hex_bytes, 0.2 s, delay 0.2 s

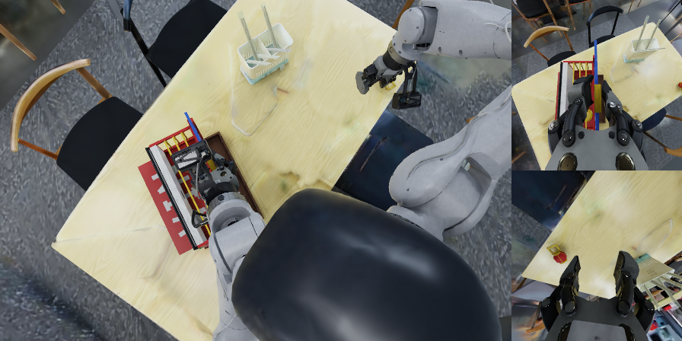R 312 1035 407, -23 95 -20, -94 -27 -20, 65. L -104 841 171, -34 58 74, 89 -5 44, 14. Camera 1179, 0 99 16, 100 0 0

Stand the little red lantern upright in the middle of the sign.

7956E78358A175F748763800800800800800800F50
